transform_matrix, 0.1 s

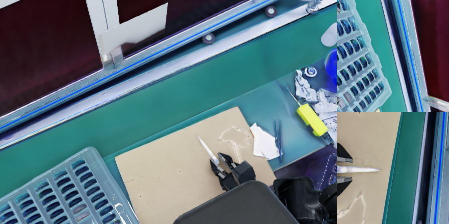R 228 -138 28, 83 15 -54, 17 -99 0, 23. L 248 432 175, 74 -31 -59, -38 -93 1, 107. Camera 162 58 1068, 25 -12 -96, -43 -90 0
right matrix: 0.533 0.172 0.828 0.228 0.091 -0.985 0.146 -0.138 0.841 -0.002 -0.541 0.028; gripper: 0.023
left matrix: 0.552 -0.377 0.744 0.248 -0.214 -0.926 -0.311 0.432 0.806 0.013 -0.592 0.175; gripper: 0.107

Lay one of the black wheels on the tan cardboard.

right matrix: 0.535 0.172 0.827 0.227 0.091 -0.985 0.147 -0.137 0.840 -0.003 -0.543 0.026; gripper: 0.024
